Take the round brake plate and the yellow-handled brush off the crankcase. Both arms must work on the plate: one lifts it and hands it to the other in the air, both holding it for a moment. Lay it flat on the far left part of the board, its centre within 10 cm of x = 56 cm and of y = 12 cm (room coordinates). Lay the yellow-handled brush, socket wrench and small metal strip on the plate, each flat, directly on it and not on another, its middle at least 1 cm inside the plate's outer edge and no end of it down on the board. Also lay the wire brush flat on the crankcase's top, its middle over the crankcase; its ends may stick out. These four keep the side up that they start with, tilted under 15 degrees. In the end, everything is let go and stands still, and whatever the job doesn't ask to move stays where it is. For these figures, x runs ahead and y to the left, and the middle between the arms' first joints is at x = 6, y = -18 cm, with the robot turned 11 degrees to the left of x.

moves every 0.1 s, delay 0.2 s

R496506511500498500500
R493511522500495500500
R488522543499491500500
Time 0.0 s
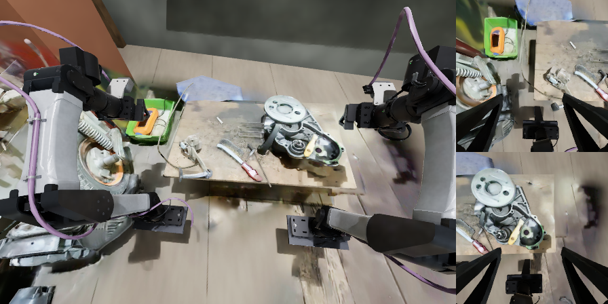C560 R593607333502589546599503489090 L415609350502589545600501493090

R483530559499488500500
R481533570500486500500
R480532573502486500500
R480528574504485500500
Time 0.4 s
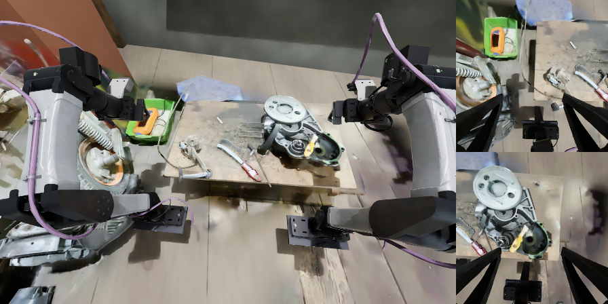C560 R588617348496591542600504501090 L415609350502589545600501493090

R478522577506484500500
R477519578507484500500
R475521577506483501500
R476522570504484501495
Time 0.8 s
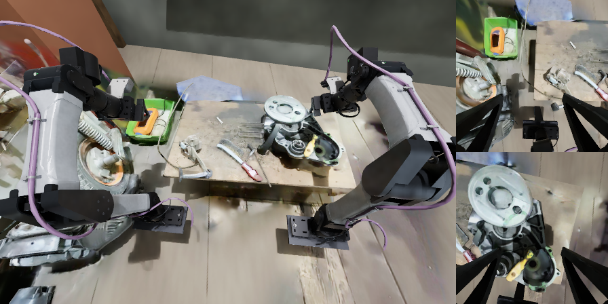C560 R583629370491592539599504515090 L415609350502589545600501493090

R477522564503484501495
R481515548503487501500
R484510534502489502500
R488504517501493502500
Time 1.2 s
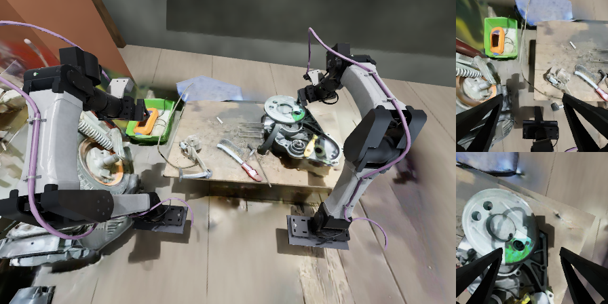C560 R577638391485591539596503529085 L415609350502589545600501493090

R491500507500495502500
R492501500499496502500
R493502499499497502500
R493502500499497502500
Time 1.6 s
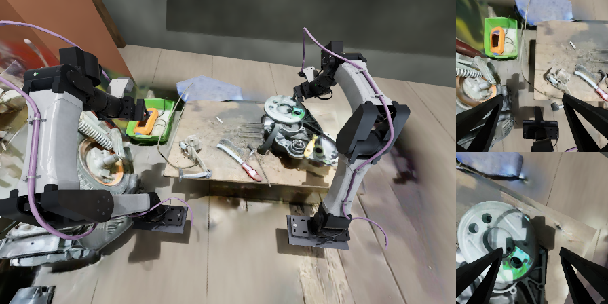C560 R576639396484590541595503533085 L415609350502589545600501493090

R493502500499498502500
R494502500
R496502500
R498502500
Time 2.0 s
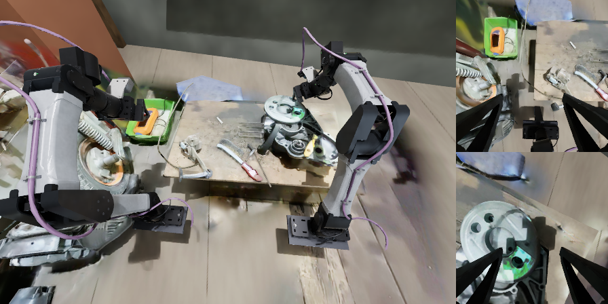C560 R575638396482590540594504534085 L415609350502589545600501493090

hold
hold
hold
hold
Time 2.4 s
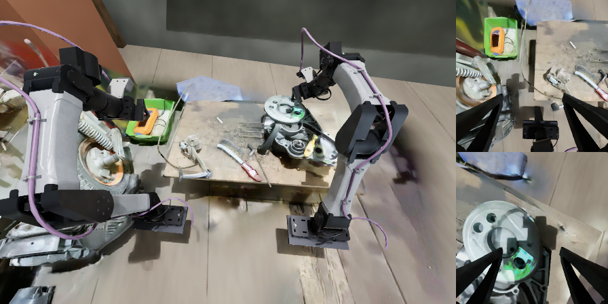C560 R574639396481590539594505535085 L415609350502589545600501493090

R499511500
R497522500500499499500
R496529499
R497527500
R499517504503500499500
R501511506505500499500
R502509506505500499500
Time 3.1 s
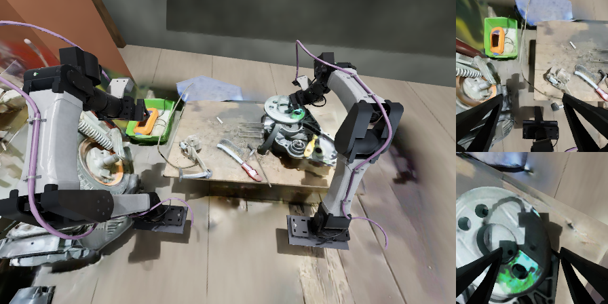C560 R573650394480592535593506535085 L415609350502589545600501493090

R502511504504500499500
R502505503503501499500
R502501503503501499500
R502500501
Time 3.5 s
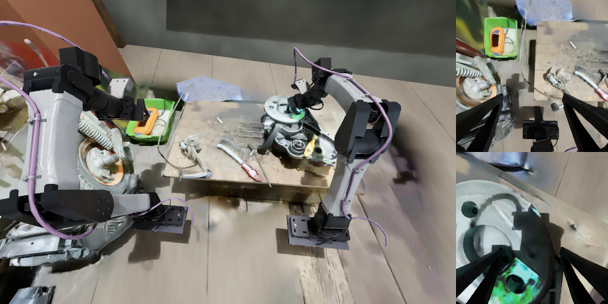C560 R573653395480591537593506536085 L415609350502589545600501493090

hold
R502501499
R502500499
R502500499
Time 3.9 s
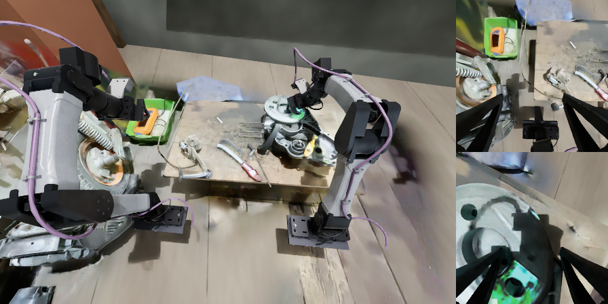C560 R573653396480590538593505536085 L415609350502589545600501493090

R502500498
R502500497
R502500498
R501500498
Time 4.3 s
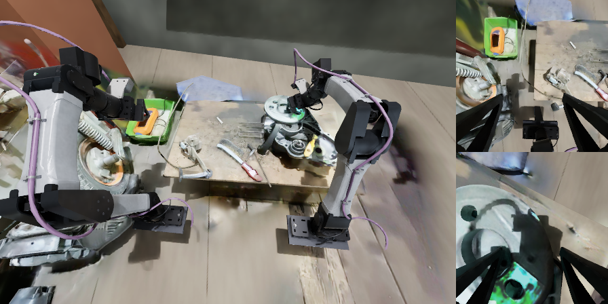C560 R572653396480590540593505536085 L415609350502589545600501493090

R501500498
R501500498
R501500498499500500460
R501500498499500500460
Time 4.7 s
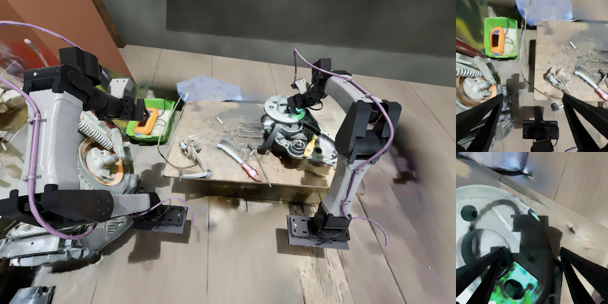C560 R572653396480590540593504536085 L415609350502589545600501493090

R502500498499500500460
R502501498499499499460
R502501498499499499460
R502501498499499499460
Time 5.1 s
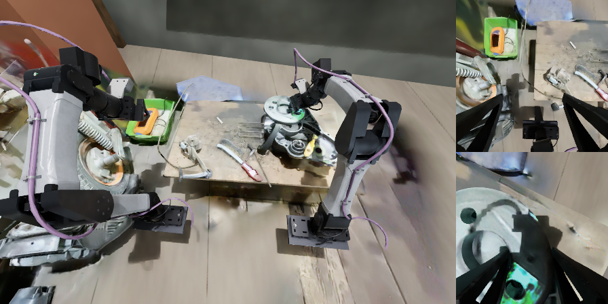C560 R572653396480590540594505534060 L415609350502589545600501493090

R502501498
R501501498
R499487499501498499490 L511503504500501500500
R497473498502498499490 L521506509500502500500
R495456498503499499490 L541512517500504500500
R493441500506500500490 L552517525500503500500
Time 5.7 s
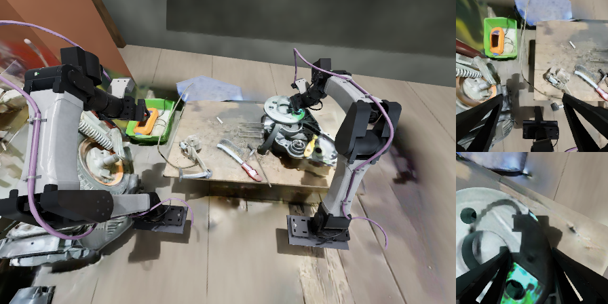C560 R572653395481590538594505535060 L418609350503589545600502490090

R477435501509499502490 L559521531500502500500
R458431502513499505490 L559521534500500499500
R436438500515498508490 L559520535501499499500
R423441497516498510490 L560518535502499499500
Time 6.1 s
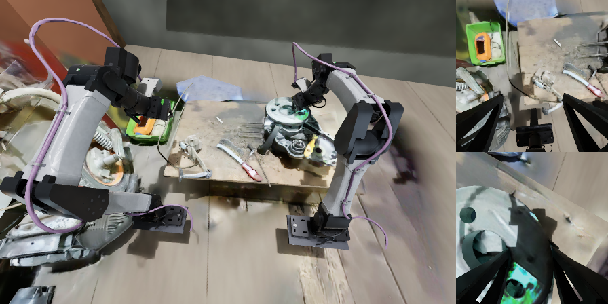C560 R572648390488595530593500537059 L439615356508591541598501479090

R418448496517499511490 L562513537504499499500
R421457496515501512490 L563509538506500498500
R424468499514503512490 L563508538506500498495
R426473502513504512490 L563510537505501498495
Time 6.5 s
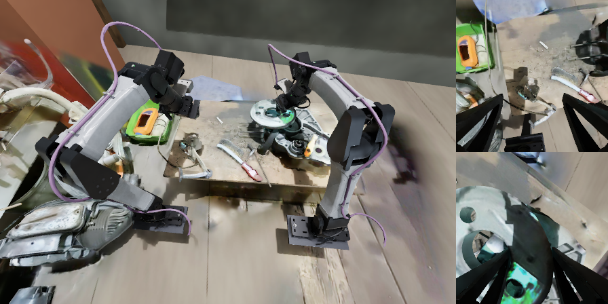C560 R549644382487595529589499545059 L460624365510592538596501473090

R428476504513504513490 L559510535504501498500
R427478505512504514490 L555510531503501499500
R438480509512505515490 L540507524
R448483512510505514490 L528504518502499499500
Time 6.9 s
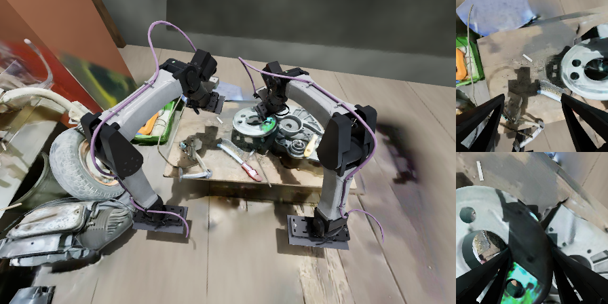C560 R529646376487595528587497549059 L481629375513591539595501468085

R464483518510506514490 L512501510
R475483522510507514490 L504498506
R481477525511507514490 L501498504
R481474525511506514490 L500499504
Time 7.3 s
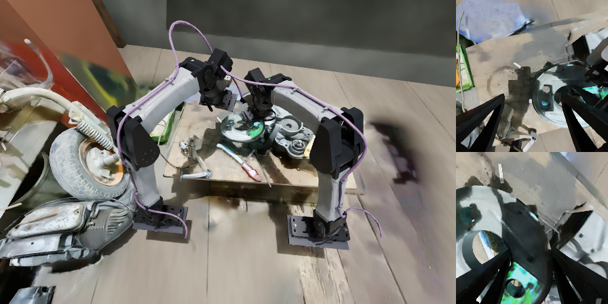C560 R520648372487595527587498549059 L488631378514591540594500466085

R480475524511505514490 L499499504
R480475523511504514490 L499500504
R480475523511503514490 L499501503
R482476521510502512490 L499502501
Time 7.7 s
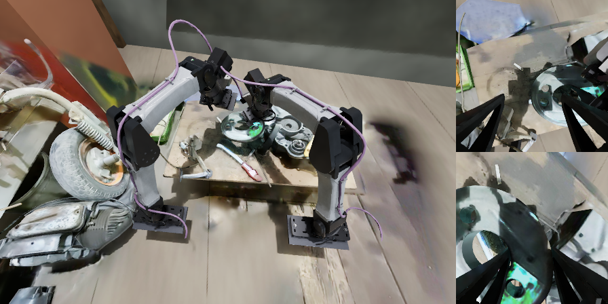C560 R520648373487595529588498547059 L488630379514590541594500467085

R485478518509501510490 L499502500
R489483514507500507490
R494491508505500504490
R498495504503500502490
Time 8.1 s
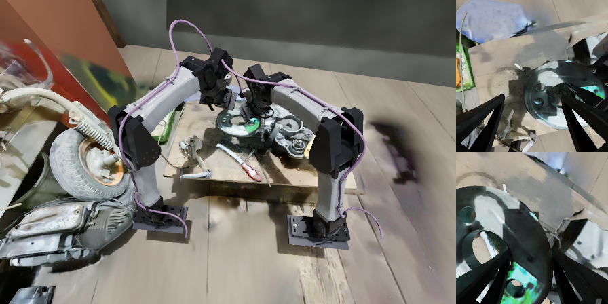C560 R517644377480592534589503545059 L488630379513590541595501468085

R500497501
R501498500
R501499499
R501499498
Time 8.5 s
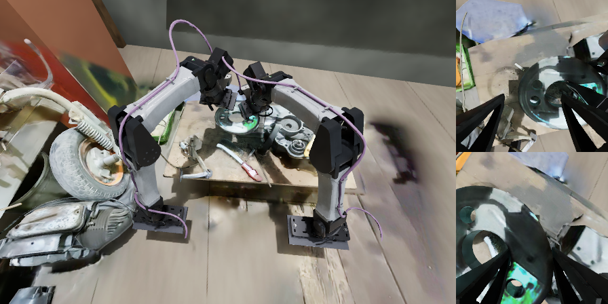C560 R515642379477590537589504545059 L488630379513590541595501468085

R502499498
R502499497 L501511500
R501499498 L501522501500499500500
R501497498 L500528501
R501496499 L500526501
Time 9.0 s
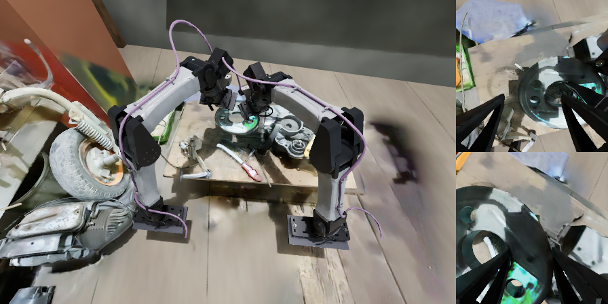C560 R515643379477590537589504545059 L488632379513590541595501468085

R501496499 L501516503503499498500
R501497500 L502511504504500498500
R500499500 L502508503504500498500
L501506502504500498500
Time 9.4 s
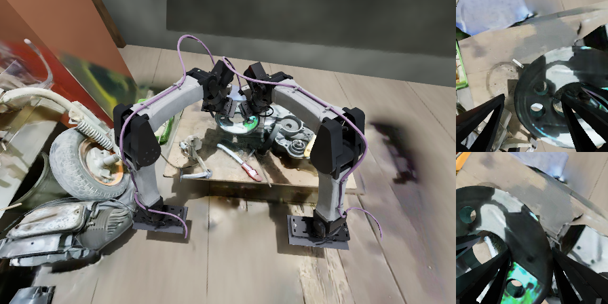C560 R516642378477590537589504545059 L487642379510592538595502469085

L501502502503500498500
L501498501503500498500
L501494501503500498500
L500494500503500498500
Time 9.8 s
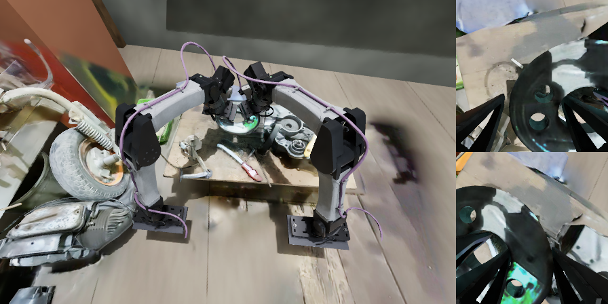C560 R516642378477590537589504545059 L487645379511591539595502469085

L499495499
L499495498
L499493498
L500491499
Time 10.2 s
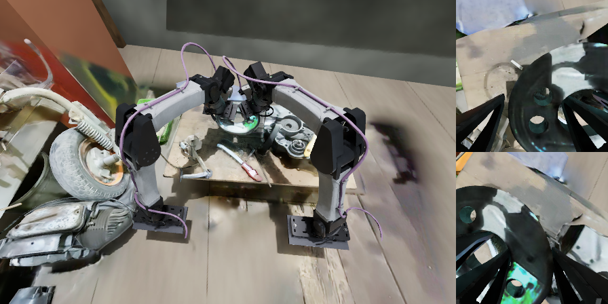C560 R516642378477590537589504545059 L488646379511591539595502469085

L500491500
L500495500
hold
L500503499
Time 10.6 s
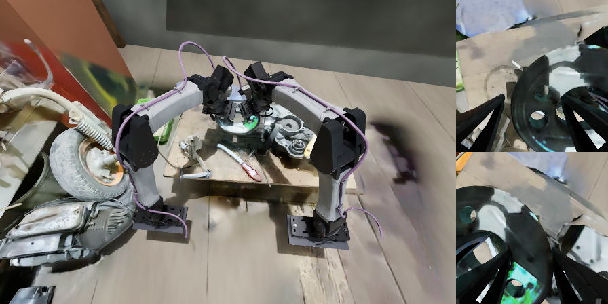C560 R516642378477590537589504545059 L487643380513590542595501469085

L500504499
L500504499
L500503500
L501502500
hold
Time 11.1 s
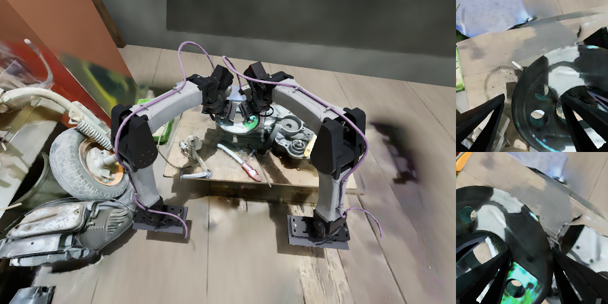C560 R516642378477590537589504545059 L487643379513590542595501469085

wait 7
L500501500499500500460
L500501500499500500460
L498501501500499501460
L499501501500500501460
L498501501500500501460
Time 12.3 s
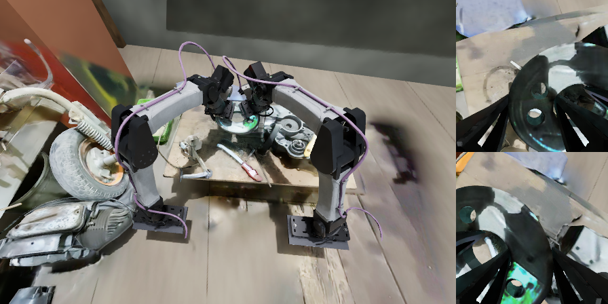C560 R516642379477590538589504545059 L488643379513590542595500469065

L498501501500499501460
hold
hold
L498501501
L498501501
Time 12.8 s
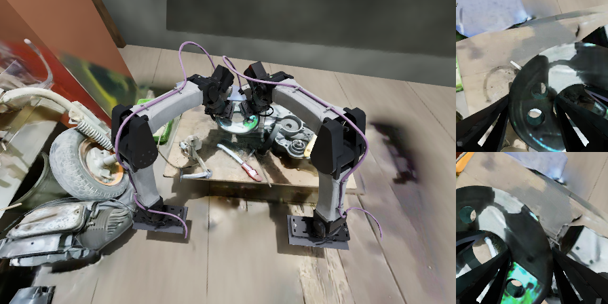C560 R516642379477590538589504545059 L488643379513590541595500469065

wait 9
R501501499499500499516
R501501499499500499516
R501501499499500499514
R502503498 L507491501501502495490
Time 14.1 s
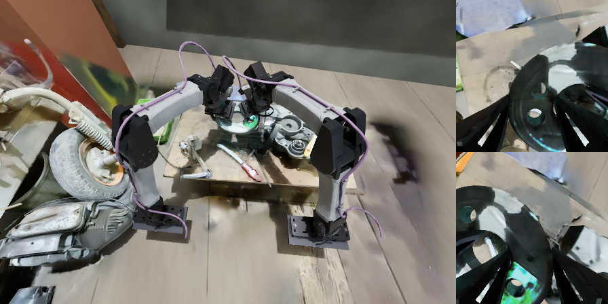C560 R516642379477589538589504545066 L487645379510591541595503469065

R502505498 L513478504505502490490
R502505498 L515475505506503489490
R502505497 L514476505506502490490
R502506497 L510477504505502491490
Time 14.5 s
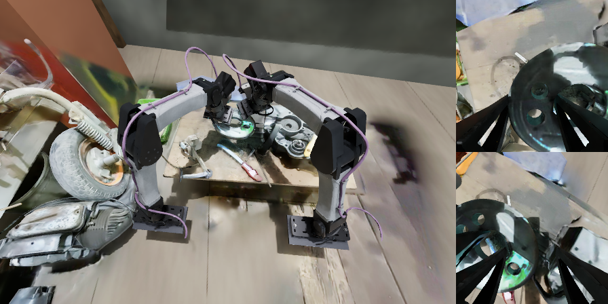C560 R515640379476589539589505545073 L485650378504593537595508470065

R502493497 L507481503504501494490
R502479498 L504488502503501496490
R500472486499497499500 L498504505
R500478471497495498500 L492517507
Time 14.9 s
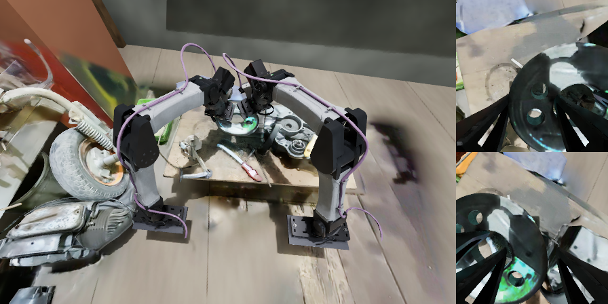C560 R515636379476589539589505545073 L488644378512590541595502469065

R502502446494492496491 L477523518499503501490
R499511429495489496491 L463524527498507502490
R497518422496487497488 L452520539499511502490
R493516429500487499493 L448522546499514502490
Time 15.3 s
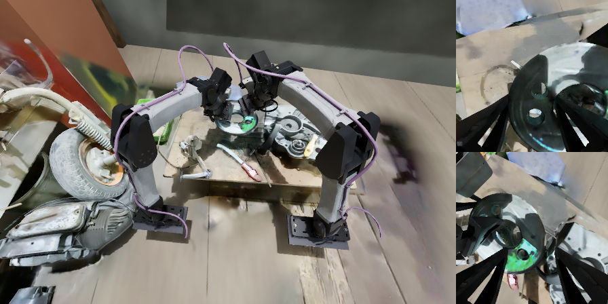C560 R517632366476591535587504549065 L483647382514590540595500468065

R492522439501487500489 L450527545498518503490
R492530442501487500492 L455532544496521503490
R493544452501491500500 L459534543495523501490
R494554461502495501500 L460533541495523500490
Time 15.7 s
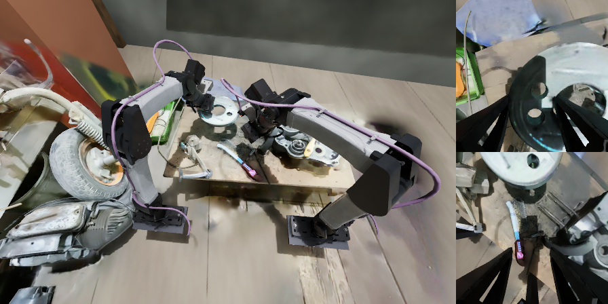C560 R516638342474592528580504560052 L462649398516589542592502461065

R494558475503498502500 L459534537493523500490
R493557486504501503500 L458536533492523500490
R492543497505502504500 L465548520490521499490
R491532501505502504500 L473560505489519499490
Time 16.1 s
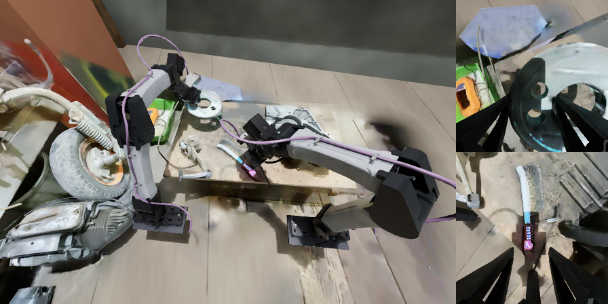C560 R516657327474594524575504566052 L445652417520588542585505448065

R492518505505502503500 L488571483487515498490
R495514504503501502500 L500576473487512497490
R498512502 L510568473489509496490
R501512500 L514552477491507495490
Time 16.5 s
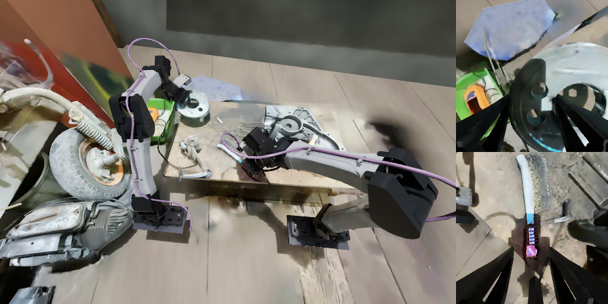C560 R514662327470591528576505565052 L433665420521590538580506440065

R503513499 L513533487495506495490
R503513498 L513526492497505495490
R503512498499501497500 L512529489496504495490
R502508499 L512534484493504495490
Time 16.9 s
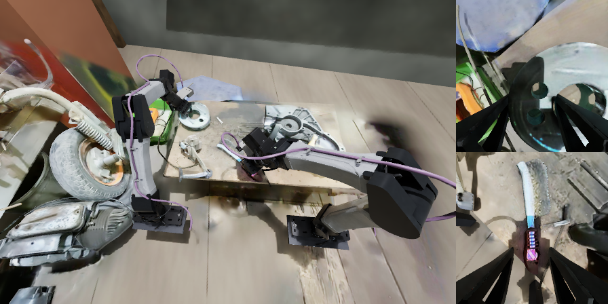C560 R514663328470591529576505565052 L434674418522591536578505438065

R501503500 L512532481491504495490
L511526483492504495490
L511523484492504495490
L511524482491504496490
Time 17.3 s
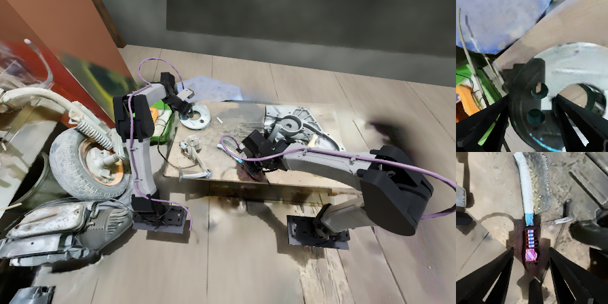C560 R514665328471591529577503564052 L434677418523590537578506438065

L511524481490504496490
L511524481490504496490
L510523481490503496490
L507523483491503497490
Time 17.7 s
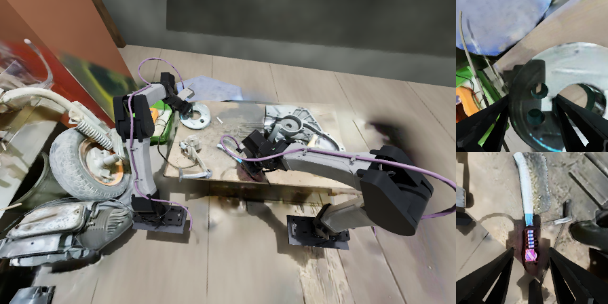C560 R514665328472591529577503564052 L435677418524589537577505437065

L504520486493502498490
L501513491495501500490
L499507495
L498506497
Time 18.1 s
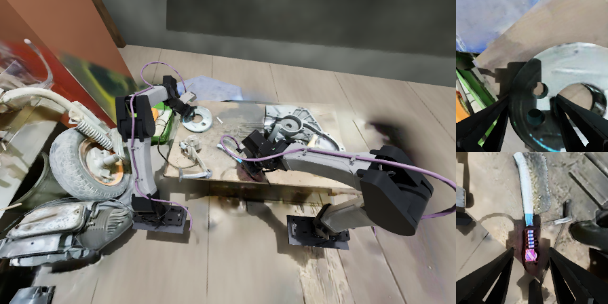C560 R514665328472591529577503564052 L437680415528591532576499435065

L498506497
L498506497
L498505497
L498505497
L498505497
L498505497
L499505498
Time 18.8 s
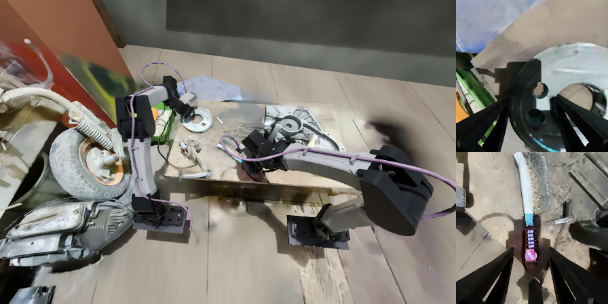C560 R514665328472591529577503564052 L437681414528591531575499434064

L498505498
L499505498
L499505498
L499504498
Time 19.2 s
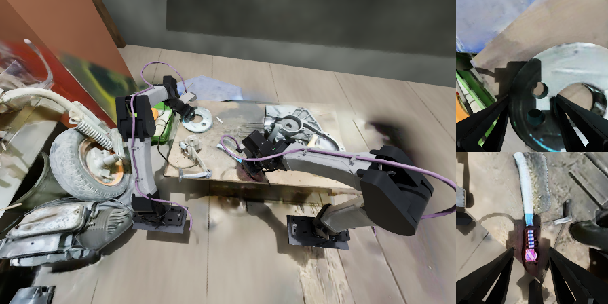C560 R514665328472591529577503564052 L437681414528591531575499434064

L499504498
L499504498
L499504498499499500518
L499504498499499500518
L499504498499499500516
L496505498
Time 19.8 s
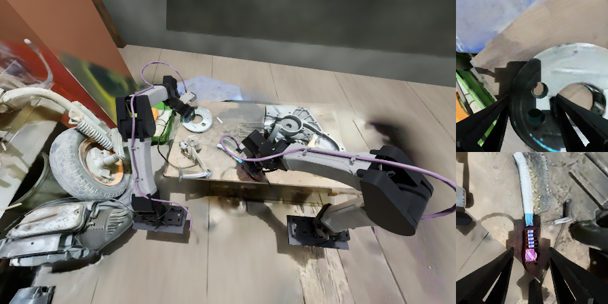C560 R514665328472591529577503564052 L438680414529591531575498434080

L496505498
L496505498
R497511501500498500500 L496505498
R494522503500496500500 L496505498
R492528505500496501500 L495492497
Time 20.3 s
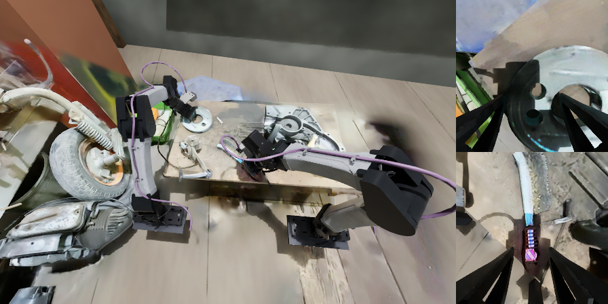C560 R514665328472592529577503564052 L438680414530590531576497435081

R489526508501497502500 L494479496
R487516511503498504500 L492462494
R486510512504498505500 L492444495
R488508511503498505500 L493437500504501502500
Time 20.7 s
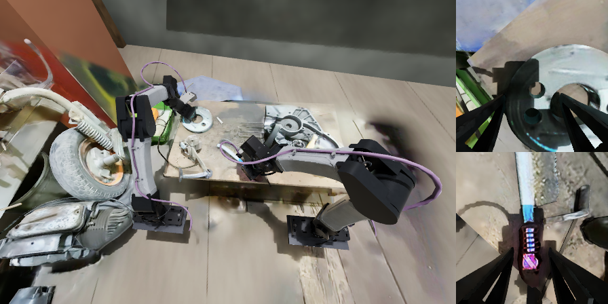C560 R514676327475593526576502565052 L438680412529592527576494435081

R489509509503498504500 L494433502506501502500
R491506508502498504500 L495442504508501502500
R493502506502499503500 L495451505509501502500
R494499505502499503500 L495458507510501501500
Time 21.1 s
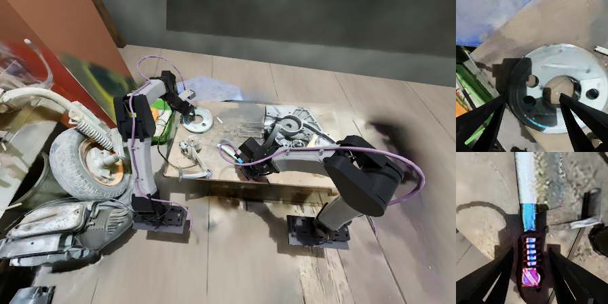C560 R513679329473593527575503566052 L437672410529593522576492436081

R495499504 L495461510511501501500
R496499504 L495461512512501502500
R496499503 L495461512512501502500
R497499503 L495463512512501501500
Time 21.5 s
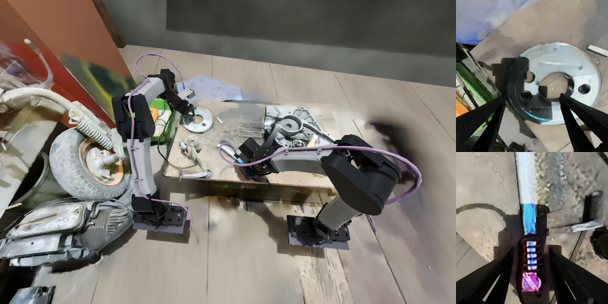C560 R512679330472592528575503566052 L437672409529594520576490436081

R498500502 L495471511510501501500
L496484508507501502500
L497498504503501502500
L499505502
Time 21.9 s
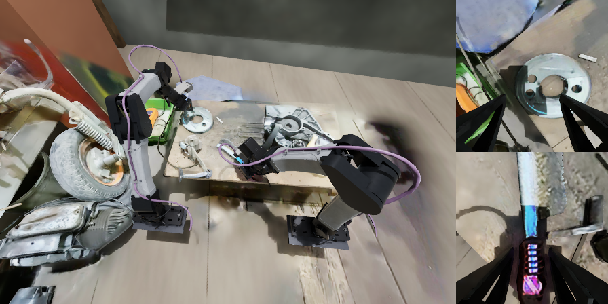C560 R511679330471591528574503567052 L436661411529591530576497435081

L499505500
L500506499
L500505499
L501505499
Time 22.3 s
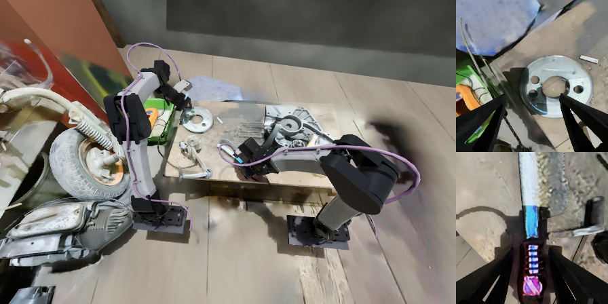C560 R511679330470591528574503567052 L436661412528591531576499435081

L501505499
L501505499
L501505499
L501505499
L501505499
L501504499
L500504499
L500504499
L500504499
L500504499
L500503499
hold
